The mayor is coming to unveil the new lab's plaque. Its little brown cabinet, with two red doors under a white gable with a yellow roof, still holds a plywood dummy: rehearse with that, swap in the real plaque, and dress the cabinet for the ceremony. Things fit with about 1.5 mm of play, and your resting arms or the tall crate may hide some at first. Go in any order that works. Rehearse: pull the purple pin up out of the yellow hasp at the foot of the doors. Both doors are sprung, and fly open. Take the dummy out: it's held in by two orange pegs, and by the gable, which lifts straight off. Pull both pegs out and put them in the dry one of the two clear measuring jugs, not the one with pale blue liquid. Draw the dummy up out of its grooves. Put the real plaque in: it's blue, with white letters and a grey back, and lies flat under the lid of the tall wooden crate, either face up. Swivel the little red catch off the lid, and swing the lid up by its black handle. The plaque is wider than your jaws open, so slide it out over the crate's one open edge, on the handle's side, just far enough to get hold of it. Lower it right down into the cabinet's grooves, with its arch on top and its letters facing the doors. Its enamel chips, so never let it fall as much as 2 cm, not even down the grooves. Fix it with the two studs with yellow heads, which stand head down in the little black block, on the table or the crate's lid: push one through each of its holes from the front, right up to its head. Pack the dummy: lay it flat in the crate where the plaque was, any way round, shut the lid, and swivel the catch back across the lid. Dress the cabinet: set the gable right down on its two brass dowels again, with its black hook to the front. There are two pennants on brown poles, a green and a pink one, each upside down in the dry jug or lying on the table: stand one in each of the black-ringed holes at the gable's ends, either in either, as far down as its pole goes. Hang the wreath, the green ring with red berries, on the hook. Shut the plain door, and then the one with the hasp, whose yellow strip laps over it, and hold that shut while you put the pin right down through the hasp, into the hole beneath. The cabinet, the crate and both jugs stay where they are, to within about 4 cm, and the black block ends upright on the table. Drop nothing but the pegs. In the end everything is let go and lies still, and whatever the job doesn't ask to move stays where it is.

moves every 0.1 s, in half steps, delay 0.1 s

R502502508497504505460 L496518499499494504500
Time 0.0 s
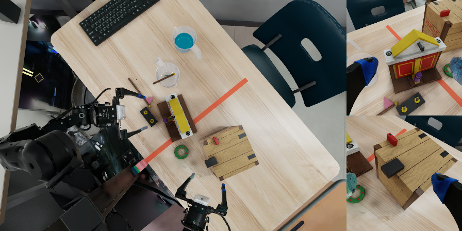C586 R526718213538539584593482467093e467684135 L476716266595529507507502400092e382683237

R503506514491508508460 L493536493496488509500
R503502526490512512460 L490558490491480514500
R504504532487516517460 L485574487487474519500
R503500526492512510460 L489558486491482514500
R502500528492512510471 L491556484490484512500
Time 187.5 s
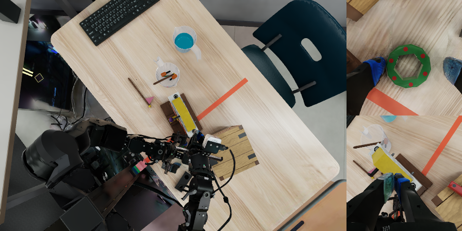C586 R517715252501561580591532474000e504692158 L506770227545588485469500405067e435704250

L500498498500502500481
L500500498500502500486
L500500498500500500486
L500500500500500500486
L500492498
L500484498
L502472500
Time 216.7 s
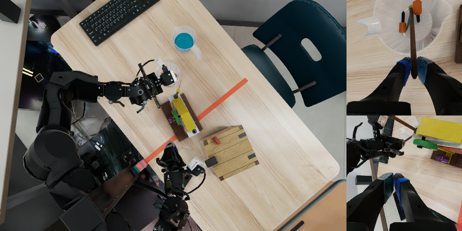C586 R495708244494545589548579463000e480696148 L482746297522592533540523411007e418682282

L487432486
L495422493503500495493
L502418500505500493493
L505418505505500495493e491482506
L509420506503500495493e497486507
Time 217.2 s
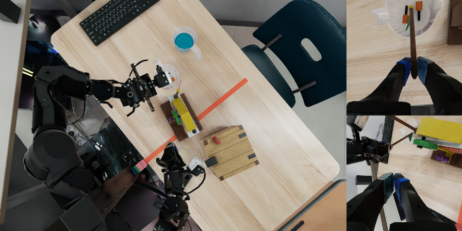C586 R495708244494545589548579463000e480696148 L477732293519593531539522411007e414676284

L511424506503502495493
L508450509505502495493
L508476509505500495493
L503492505
L505492505
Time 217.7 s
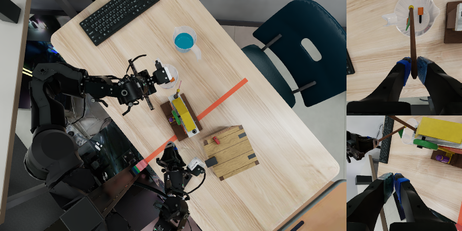C586 R495708244494545589548579463000e480696148 L478721294521593532540522411007e414674286

L503492505
L503492505
L505494503
L502496502
hold
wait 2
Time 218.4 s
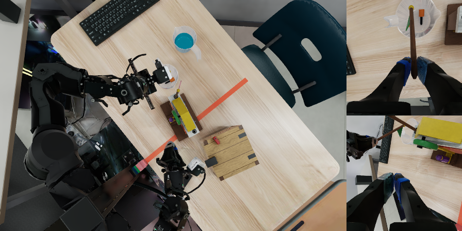C586 R495708244494545589548579463000e480696148 L478720294521592532540522411007e413674285

hold
R500514512496500501528 L496500489504498491493
R499528525493500504528 L489500478507496484493
R498522519495500503519 L475506458508494478493
R497510507 L471506449509494472493
L467510437509494472493
Re489504506 L464514434508492470493e419572392
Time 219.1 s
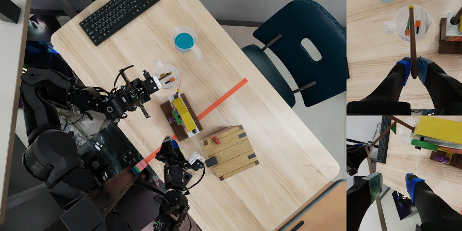C586 R495711247493547588548579461028e480698151 L476718287540580544549522416007e402677277

Re487504507 L459516429507490466493
L453514426509488464493
L450516424511490463493
L450518422511492465493
L448522425511494471493e435460368
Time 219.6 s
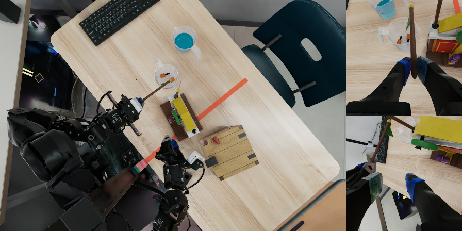C586 R494711247493548588548579461028e479699152 L472717275560557556559516420007e388684255

L452530432507494476493e458458390
L461528438509498476494
L468526439511502475493
L478526439512510477493
L483526444512512477493e508494435
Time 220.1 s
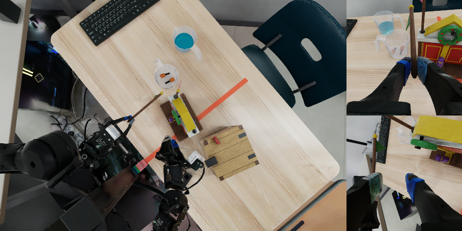C586 R495711247493548588548579461028e479699152 L464718262573527563563509423007e379678233

L495522454512518477493e513506444
L500522469512518479494
Re489502504 L516516478515524481494
Re489502504 L532512486513526481493
L543508491511530482493
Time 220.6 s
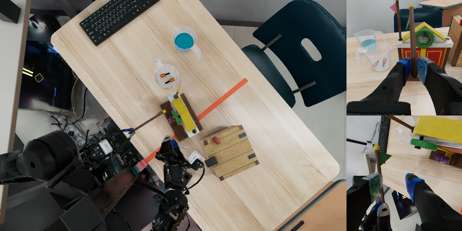C586 R495711247493548588548578461028e478699153 L466721252586504550550506414007e382681227

L546506495509532482493
L530504498506522489493
L526504497503516493493
L525504493501518494493
L526502497501516494493
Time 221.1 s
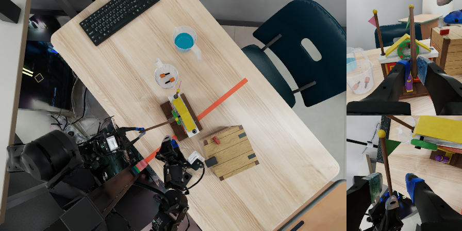C586 R495711247493548588548579461028e478699153 L475722252594491532532507406007e387688233

L520502500501514494493
L516502497501512496493
L514504497502510498493
L513504495499510496493
L514504497499510496493
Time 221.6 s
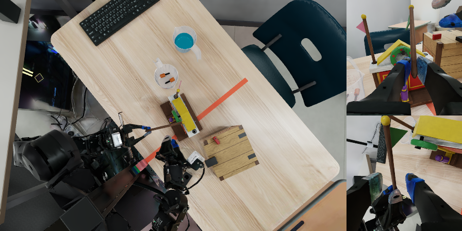C586 R495711247493548588548579461028e477699153 L480722252597485521522506403007e390692237

L512504498499508496493
L505502497
L501502496
L499502494
L499502494
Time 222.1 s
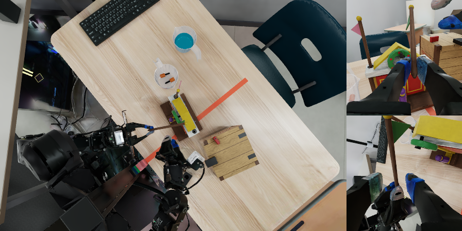C586 R495711247493548588548579461028e477699153 L482722253597484519520506402007e392693239

L499502494
L499504494
L499502496
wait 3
R503504514502500498500
R503508526501500496500
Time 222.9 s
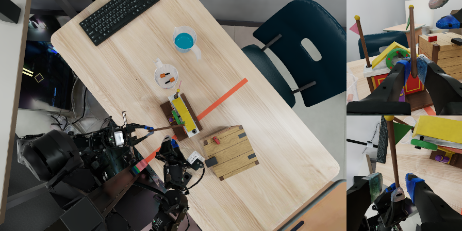C586 R495712247494548587548578460028e478699154 L482722252597484518519506402007e392693239

R502506530503498495500
R500504522
R499504516
R499504515
R499504516
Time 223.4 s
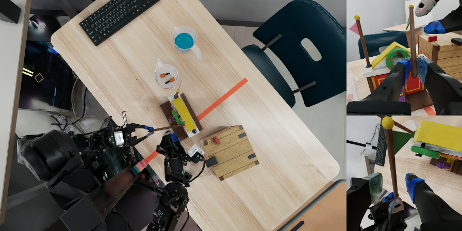C586 R495714252494547588550578461028e478701158 L482722252597484518519506402007e392693239

R499506516500500498500
R497506517
R499504515
R500500508502500500472
R499498504502500498472
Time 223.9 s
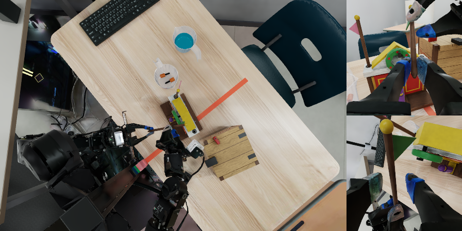C586 R495715255494548588550577461021e479702160 L482722252597484518519506402007e392693239

R498498502500500500486
R500500502500500500494
R500500502500500500494
R498500502500500500494
R498500500
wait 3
L500500500500500500519
L500500500500500500519
L500500500500500502514
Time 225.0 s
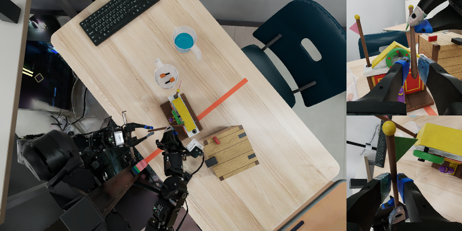C586 R495715256494547588551577462007e479702161 L481722252597484518519506402017e392693239

hold
hold
hold
hold
L479504498
L460506494
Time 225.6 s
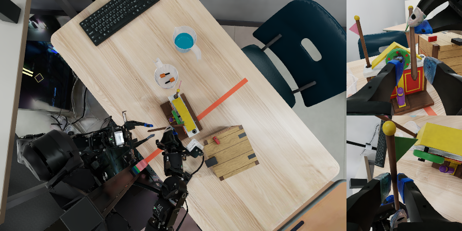C586 R495715256494547588551577462007e479702160 L481722252597484517519506402025e392693239

R508494498500502492494 L466522503495496503500
R514490497501504485494 L481534516491492506500
R522484496503506475494 L505536527487490507500
R527480495502506469494 L527534531487488505500
R529480492501504465494 L523518524492492502500
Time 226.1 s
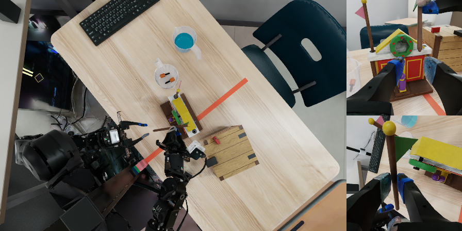C586 R499713255504547588559570460007e479701159 L477728254597489522522500403025e391692238

R531478492503504463494 L509504513
R529480490502504461494 L501502506
R527482491502504461494 L501500504
R522486489503504463494
R522488487501504463494 L499500504
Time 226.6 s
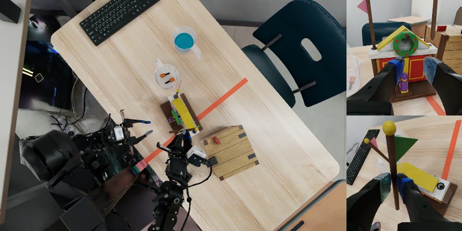C586 R508708253525541588577547457007e482700156 L479729255596489524524498403025e393694238

R520492490501504463494
R519494494502506461494
R516502499501504463494
R515510503499504465494
R518512507501504465494
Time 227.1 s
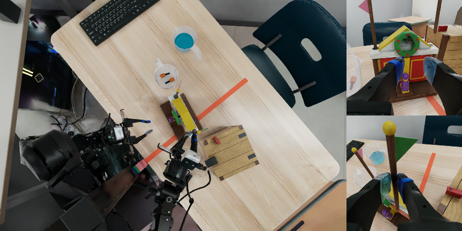C586 R514706251543525587587515453007e482699153 L479729256596489525525498403025e393694238

R514514511502504467494
R508508509500502482494
R501512504
R502512502501500496494
R500516502
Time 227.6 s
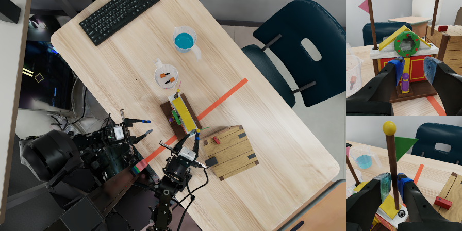C586 R517709252548518586587502451007e482699154 L479729256596489525525498403025e393694238

R498516502
R498514502
R498514502500500498494
R496510503
R496504503
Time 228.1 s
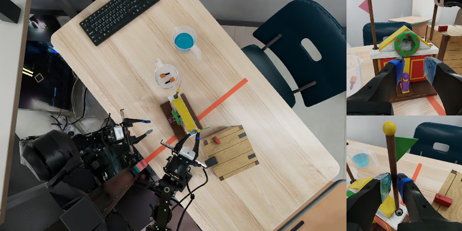C586 R517712252549517586587500450007e482699155 L479729256596489525525498403025e393694238

hold
hold
R500504500
R502510498504498499494
R505514497
R505512495502500498494
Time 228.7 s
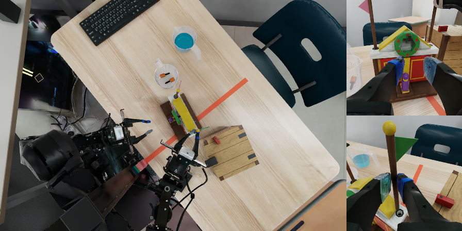C586 R517713253548515586587500451007e481699155 L479729256596489525525498403025e393694238

R504512497
R502516498
R502514498
R500512500
R498512500
